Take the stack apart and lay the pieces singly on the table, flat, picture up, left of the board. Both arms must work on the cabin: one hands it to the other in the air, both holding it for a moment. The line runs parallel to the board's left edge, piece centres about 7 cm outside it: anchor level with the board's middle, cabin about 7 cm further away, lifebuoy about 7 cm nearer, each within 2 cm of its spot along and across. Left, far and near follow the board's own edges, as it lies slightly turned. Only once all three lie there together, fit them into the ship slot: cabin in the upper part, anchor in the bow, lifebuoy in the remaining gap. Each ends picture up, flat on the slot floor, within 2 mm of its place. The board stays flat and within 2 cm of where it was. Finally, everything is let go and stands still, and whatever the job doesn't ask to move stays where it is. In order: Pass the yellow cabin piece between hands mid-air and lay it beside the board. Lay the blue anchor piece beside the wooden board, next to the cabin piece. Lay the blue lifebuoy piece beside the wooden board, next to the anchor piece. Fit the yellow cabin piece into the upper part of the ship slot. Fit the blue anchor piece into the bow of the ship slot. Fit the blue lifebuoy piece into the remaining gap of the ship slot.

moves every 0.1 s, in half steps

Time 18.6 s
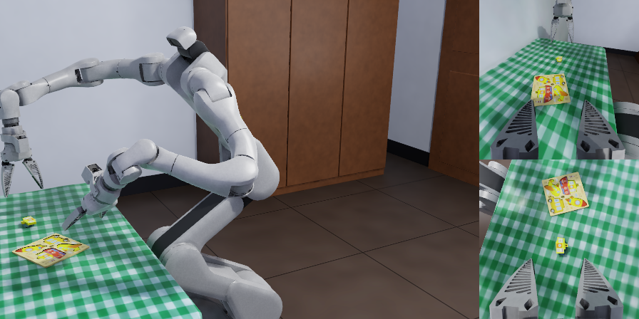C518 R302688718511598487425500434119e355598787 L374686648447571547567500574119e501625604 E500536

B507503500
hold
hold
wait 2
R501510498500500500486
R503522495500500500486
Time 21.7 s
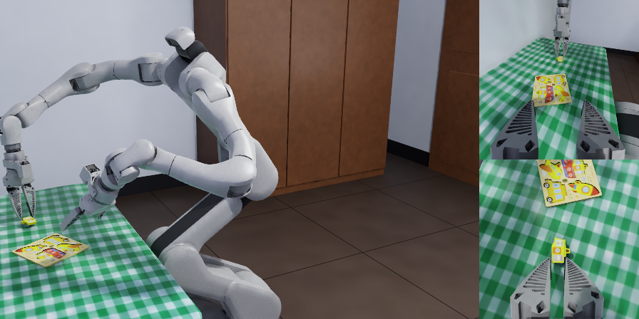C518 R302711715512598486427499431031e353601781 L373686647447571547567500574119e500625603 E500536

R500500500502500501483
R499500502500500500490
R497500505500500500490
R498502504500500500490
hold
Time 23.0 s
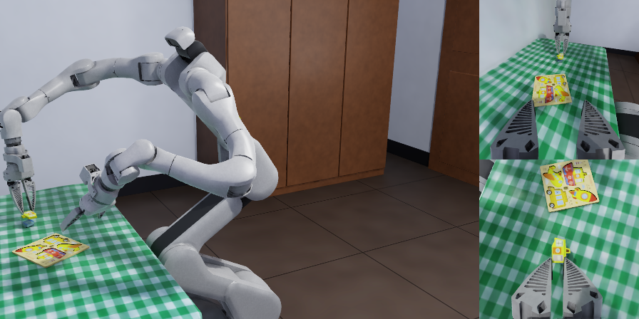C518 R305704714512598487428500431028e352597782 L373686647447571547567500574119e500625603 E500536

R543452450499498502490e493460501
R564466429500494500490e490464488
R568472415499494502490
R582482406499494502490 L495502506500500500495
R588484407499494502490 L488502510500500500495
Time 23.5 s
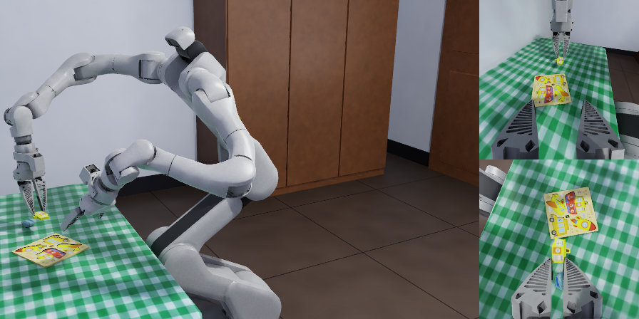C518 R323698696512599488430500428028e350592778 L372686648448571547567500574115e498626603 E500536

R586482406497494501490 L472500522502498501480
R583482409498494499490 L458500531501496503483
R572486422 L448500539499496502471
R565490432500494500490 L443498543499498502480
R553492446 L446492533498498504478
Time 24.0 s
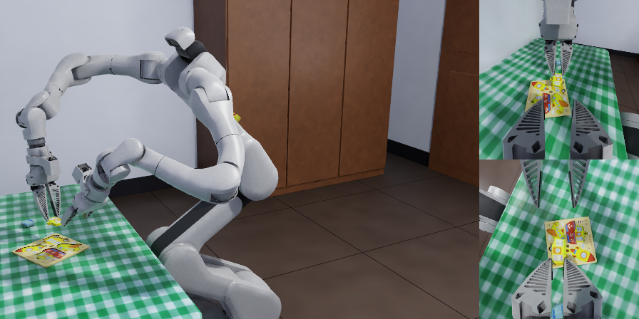C518 R340695678513599488434500425028e348591767 L363688658447571547566499575069e488631603 E500536

R543492454 L453492524498498504489
R528496469 L469496514499498502490
R520496478498498499490 L477498506
R511496487 L488500501
R506496492 L494500499
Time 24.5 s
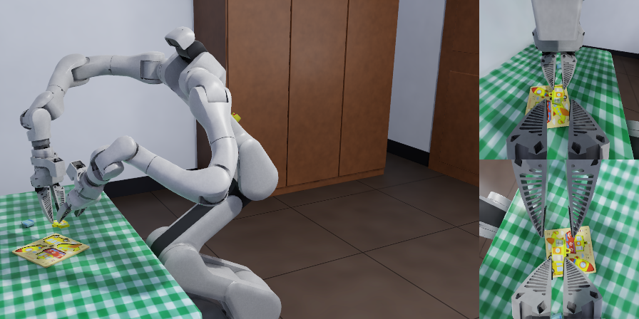C518 R345695673513599488435499424028e347591762 L358688662446570546566500576057e482634604 E500536

R504498493 L497500496
R503498495 L497500496
R501496494 L497500496
R501496494 L497500496
R502498496
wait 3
L495506502
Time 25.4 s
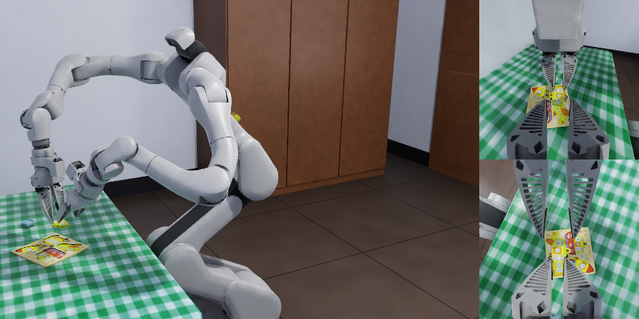C518 R346695672513598488435499424028e347591762 L357688661446571546565500576057e481634604 E500536

L491510505
L485516513503498499500
L479518516
L481516515
L485512513
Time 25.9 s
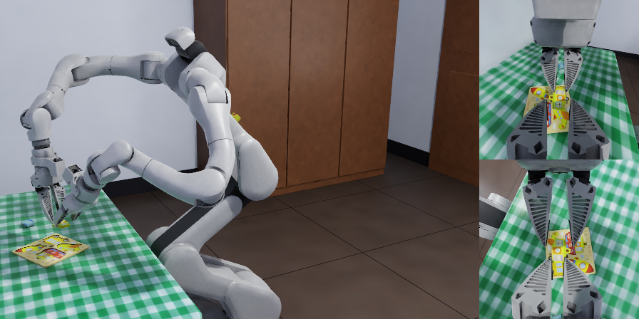C518 R346695672513598488435499424028e347591762 L354692664446571546564499577057e478636605 E500536

L488510510
L491508509
L495504506499500502466
L498500504499502502466
L502500505500502500485
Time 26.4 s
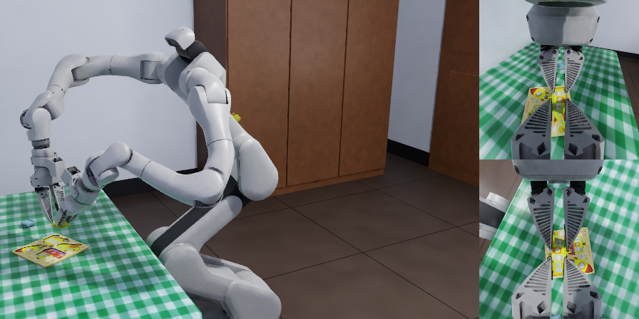C518 R345694671513598487434499424028e347591762 L352693665446570546564500577033e477637606 E500536

L501500503500502500491
L501500503500502500491
L501500503500500500491
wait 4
R500500500500500500523
R500500500500500500523
R498500499500500500516
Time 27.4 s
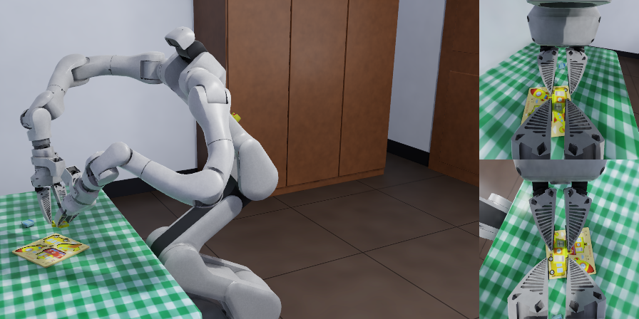C518 R346694672513598488435500424047e347591762 L352693665446570546564500577033e477637606 E500536

hold
hold
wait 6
R493498505 L507500495
R486496511 L514500489
R466494528 L526502470
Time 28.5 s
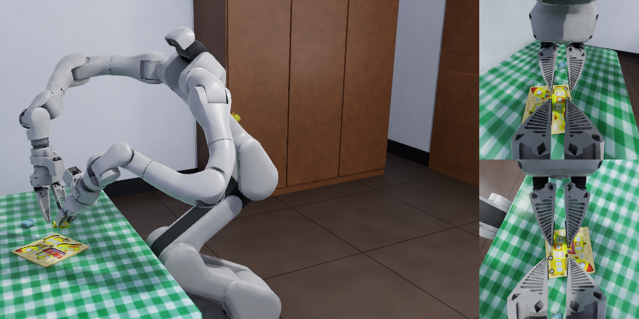C518 R344694673514598487435499424048e348591764 L354693663445570545564500577033e479636606 E500536

R450492542 L538506459
R431500560504504506500 L540518433501498498490
R417508573507508508500 L540528415504494497490
R410514583509510509500 L539536399502492496490
R403518588510510512500 L540540397503492495490
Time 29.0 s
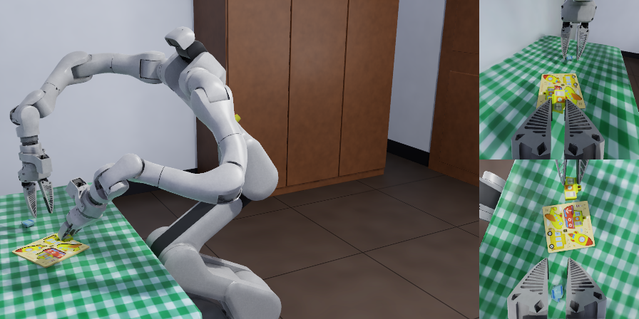C518 R326696689507599492431499427048e348589772 L362697643444570544560499580033e492631604 E500536

R409518585511508510506 L533536405503492495490
R415516578509508509506 L526532415504494497490
R427518567507508508505 L521534435503496499490
R440522559507508508500e501494507 L518538446501496498490
R463532540505504504500e500498500 L511542470
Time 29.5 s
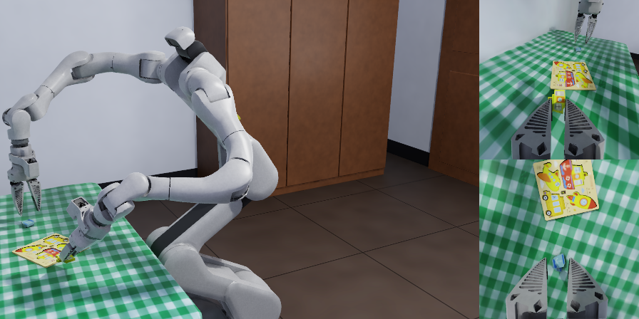C518 R308702707500600499427499432054e349590776 L367706626443570542557497582033e497628603 E500536

R474534516 L504544482
R488530507 L500534496
R500528509 L498522495
R503514504 L495514496
R501508503 L495514496
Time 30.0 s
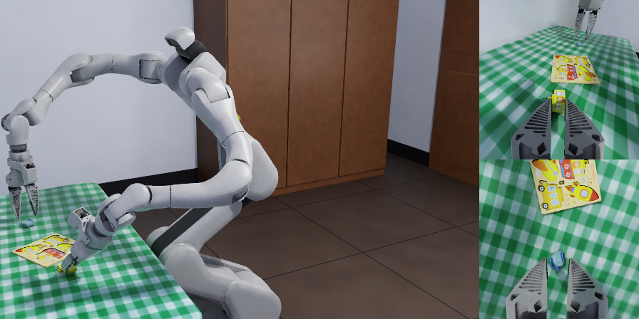C518 R306707708500600498427499432054e349591776 L368713625443571543557496582033e497630604 E500536

R498504504 L495512496
R500504504 L496510494
R500504504e498490495 L495506496
R500504504e498490495 L495502496
R494494495 L497500496
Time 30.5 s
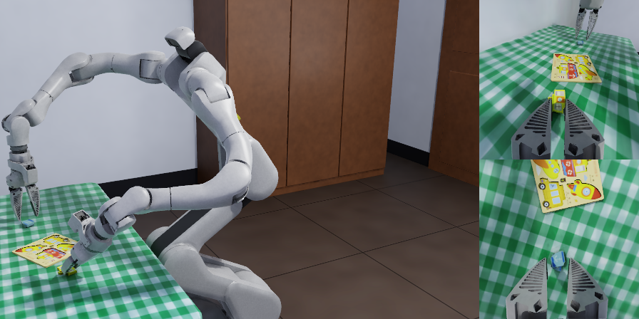C518 R306708708500600499427499432054e349591775 L368714625443571543557496582033e496630604 E500536

R499498497 L498500495
L498500495
L497500496
hold
hold
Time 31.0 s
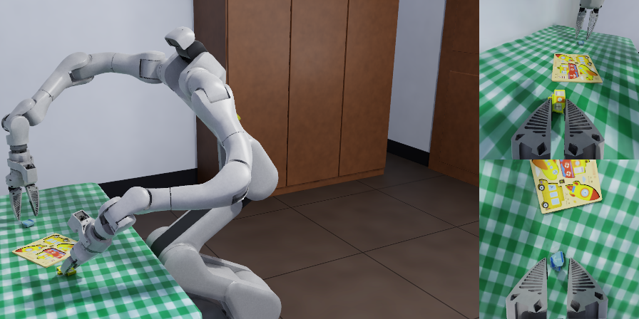C518 R306707708499600499427499432054e349590775 L367714624443571542557497582033e496630604 E500536

hold
hold
L500500500500500500522
L500502500500500500522
L500502500500500500517
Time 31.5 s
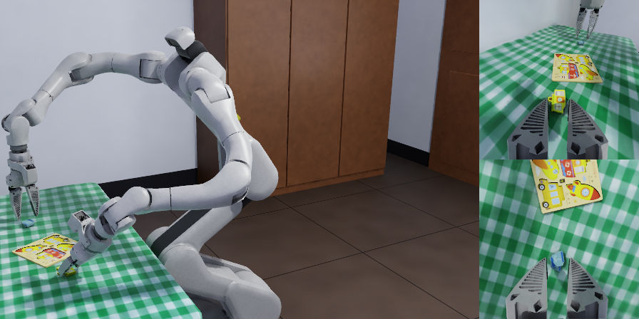C518 R306707708499600499427499432054e349590775 L367714624443571542557497582052e496630604 E500536

hold
hold
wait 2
L503492499
L506484496
L516470490
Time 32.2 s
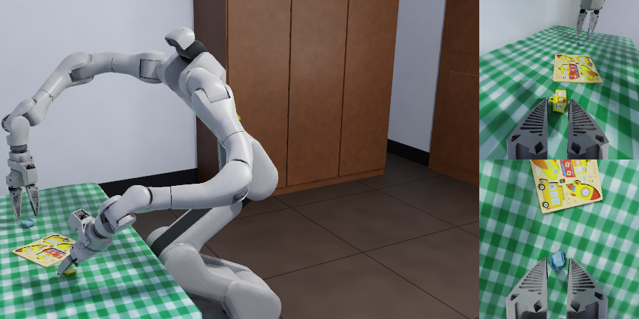C518 R306707708500600499427499432054e349590775 L368712623442570541556497583053e497629604 E500536

L527462491
L547470485495500491500
L567480482488500483500
L586486475485502477500
L596488473484502474500
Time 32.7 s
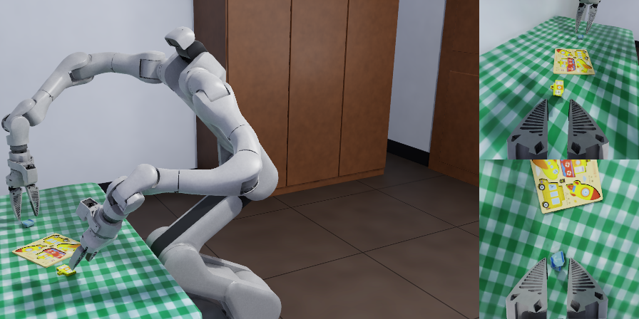C518 R306707708500600499427499432054e349590775 L381705616450580534555499583053e504619601 E500536

L591492473483502476500
L584494479486502478500
L569498483489502481500
L556498485489502486500
L538498492494502490500
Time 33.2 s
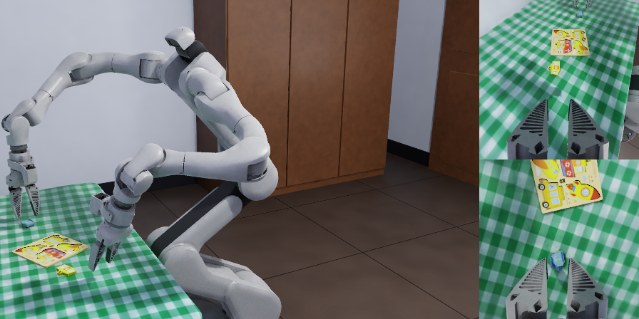C518 R306707708500600499427499432054e349590775 L397703610462589525556501583053e509609599 E500536

L527500500497502492500e503474495
L513500500e500482496
L506500501
L503500504
L503500504
L503500504
L503500504
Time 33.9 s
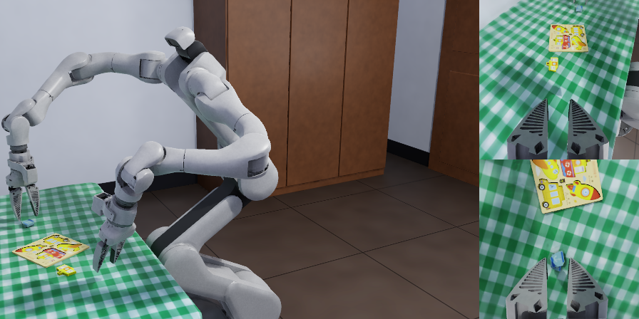C518 R306707708500600499427499432054e349590775 L399703609465591524557500582053e509606599 E500536

hold
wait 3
R500502500500496500500
R499502502500492500500
R496506503502482501500
R496510505503476499500
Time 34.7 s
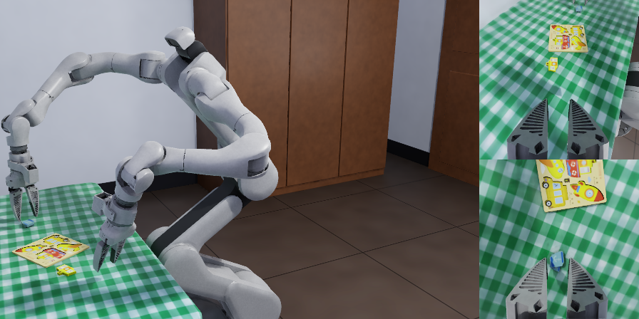C518 R305708708499600499433499426054e349590775 L399703609465591524557500582053e509606599 E500536

R500510504503478499500
R503512508503480499500
R505518507501488498500
R504522506
R502524505
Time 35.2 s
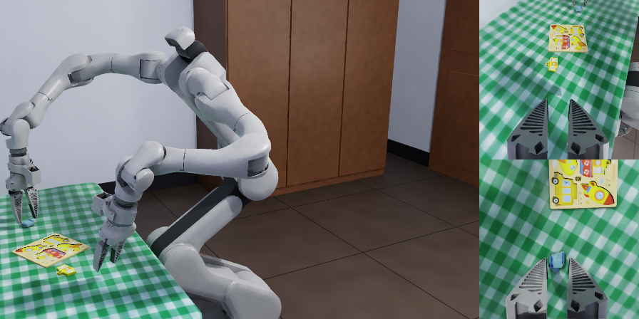C518 R305711708500600499441499419054e349591774 L399703609465591524557500582053e509606599 E500536

R503522504
R503514504503500499471
R503508504503500499471e498496495
R503506504500500500487
R503504504500498500491
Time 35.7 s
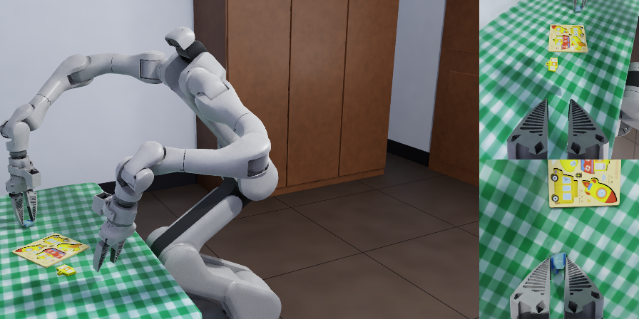C518 R305712708500600499441499419035e349592773 L399703609465590524557500582053e509606599 E500536

R505504504501498498491
R505504504501500498491
R503504504
R503504504
R503504504
R503504504
R503504504
R503504504
R503504504
R503504504
R503504504
R503504504
R503504504
R503504504
R503504504
R503494504
R503486504
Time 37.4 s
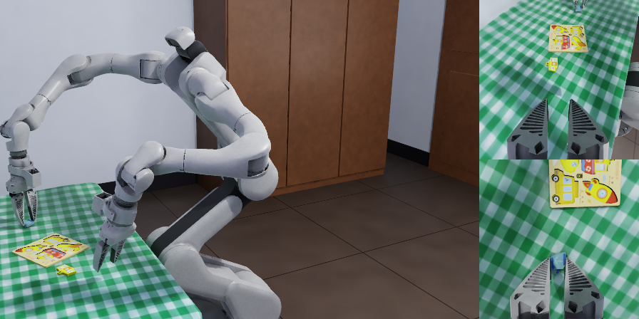C518 R305712709500600499441500419035e349592773 L399703609465590524557500582053e509606599 E500536

R504462500
R501440494
R518436473
R536440453
R557462430
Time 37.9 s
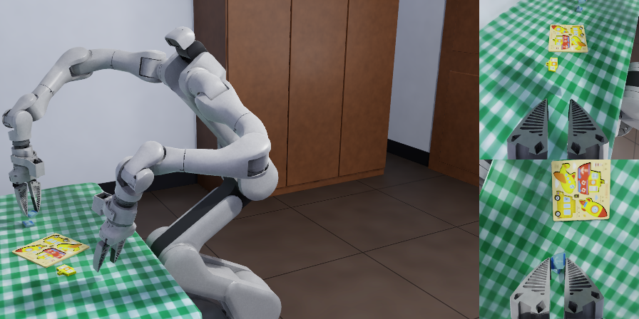C518 R313701704501600501441501419035e348585773 L399703609465590524557500582053e509606599 E500536

R566480416499498502490
R576494408
R584496401
R591500402
R591500402499496502490
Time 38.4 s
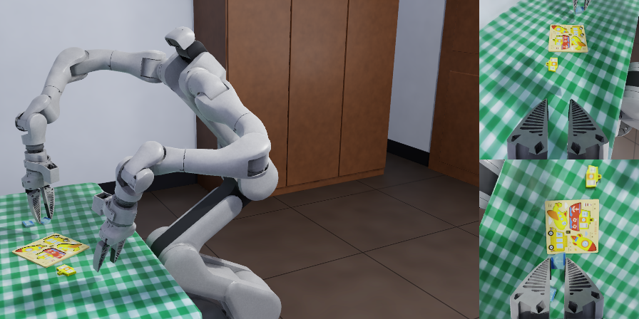C518 R330700684500600501441501419035e347584760 L399703609465590524557500582053e509606599 E500536

R591502402
R592502403
R592502403
R593502401
R592502403
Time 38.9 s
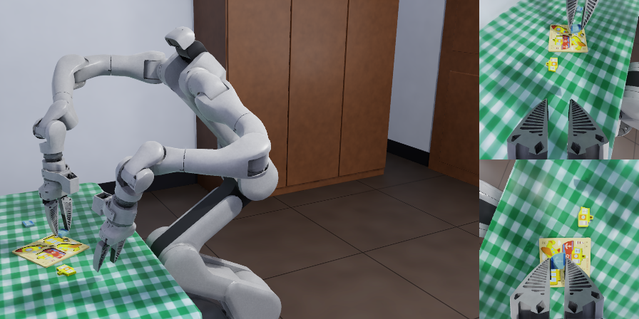C518 R354700659500600501442500419035e352589736 L399703609465590524557500582053e509606599 E500536

R591502406
R582504415
R575508425498498499490
R561520443
R548532457
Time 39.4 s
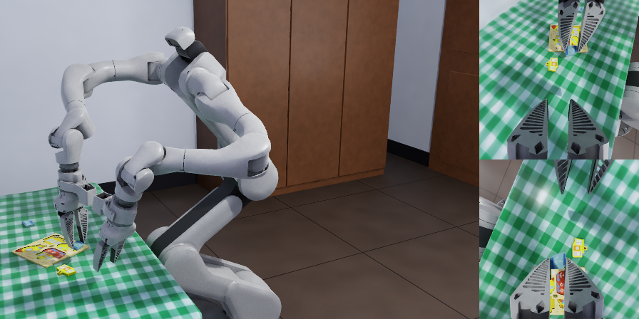C518 R370702643499600500443500418035e361594719 L399703609465590524557500582053e509606599 E500536

R530540470
R516544481
R508536493
R504524495
R500512496
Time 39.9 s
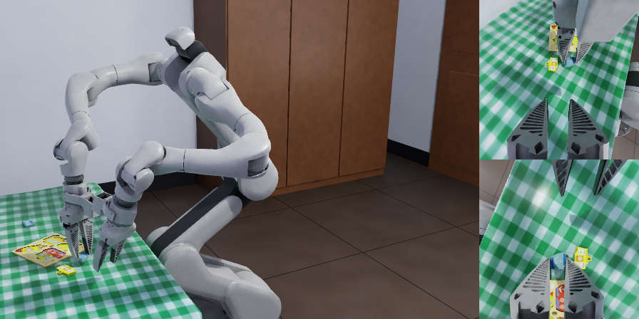C518 R374711639500600500443500418035e365601716 L399703609465590524557500582053e509606599 E500536

R498504495
R498500495
R498500495
R497500496
R497500496
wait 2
R501506498
R500512500
